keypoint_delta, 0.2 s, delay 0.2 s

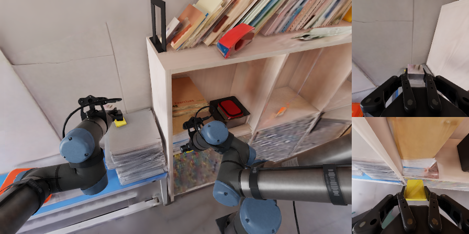R 65 721 536, -20 87 45, 91 0 41, 56. L -264 511 559, -6 42 90, 100 0 7, 40. Camera 993, 0 70 72, 100 0 0

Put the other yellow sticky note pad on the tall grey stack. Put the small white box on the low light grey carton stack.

R385492454504483529474484514 L428610513450500501484500490
